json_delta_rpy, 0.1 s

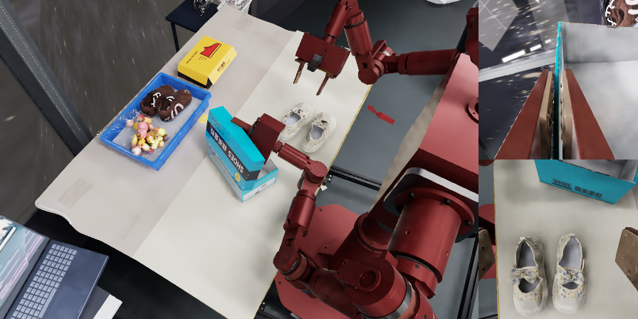R 399 -173 253, 4 55 -83, 100 -7 0, 74. L 526 49 219, 99 1 13, 12 28 -95, 3. Camera 159 593 1062, 29 -44 -85, -84 -54 -1

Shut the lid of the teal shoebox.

{"left": {"position": {"x": -0.5, "y": -1.1, "z": -1.1}, "rotation": {"roll": 0.4, "pitch": -0.2, "yaw": 0.1}, "grip": 0.00}}
